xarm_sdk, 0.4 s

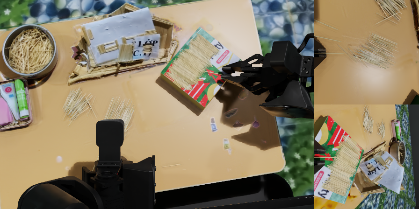R 375 -161 62, 29 80 -52, 94 -34 0, 9. L 228 98 16, 37 -6 -93, -17 -99 0, 0. Camera 154 28 1013, 19 -3 -98, -16 -99 0
right.set_servo_cartesian([375.3, -161.3, 61.6, 179.8, -58.8, 70.4])
right.set_gripper_position(72)
left.set_servo_cartesian([228.4, 98.3, 16.4, 179.8, -21.9, -9.5])
left.set_gripper_position(0)

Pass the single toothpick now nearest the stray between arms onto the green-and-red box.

right.set_servo_cartesian([371.5, -157.4, 72.3, 179.9, -58.8, 73.6])
right.set_gripper_position(81)
left.set_servo_cartesian([226.0, 97.3, 25.3, 179.8, -21.9, -13.6])
